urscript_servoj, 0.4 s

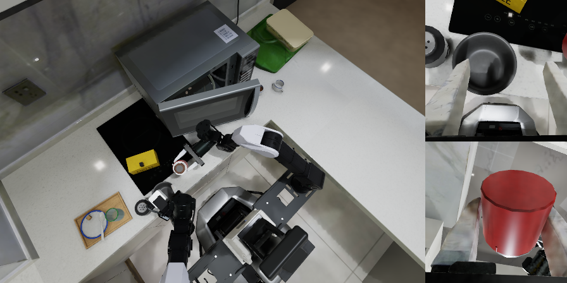R joints 27 141 -72 -48 62 147, 389 40 114, -1 99 -17, -97 -5 -25, 56. L joints -42 103 -43 -13 26 -41, 335 148 132, 77 -5 -63, 7 -98 16, 69. Camera 164 69 926, 26 -23 -94, -66 -75 0
servoj([0.4663, 2.4653, -1.2491, -0.8367, 1.0757, 2.5607]) # right
rq_move(113) # right
servoj([-0.7308, 1.7927, -0.7507, -0.2260, 0.4578, -0.7229]) # left
rq_move(81) # left

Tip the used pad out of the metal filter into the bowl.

rq_move(214) # right
servoj([-0.9147, 1.8001, -0.6574, -0.5075, 0.6305, -0.6816]) # left
rq_move(84) # left
